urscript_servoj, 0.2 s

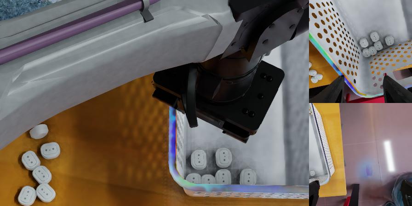R joints -12 75 90 -79 -6 -12, 273 -270 300, 45 1 -89, 2 -100 0, 90. L joints -42 106 91 -77 2 -30, 247 4 146, -5 1 -100, -20 -98 0, 43. Camera 25 -6 770, 33 10 -94, 29 -96 0
servoj([-0.2178, 1.3033, 1.5659, -1.3841, -0.1070, -0.2139]) # right
rq_move(0) # right
servoj([-0.7305, 1.8439, 1.5839, -1.3499, 0.0262, -0.5308]) # left
rq_move(133) # left

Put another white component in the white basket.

servoj([-0.7038, 1.6887, 1.3940, -1.3647, 0.0068, -0.0428]) # left
rq_move(130) # left
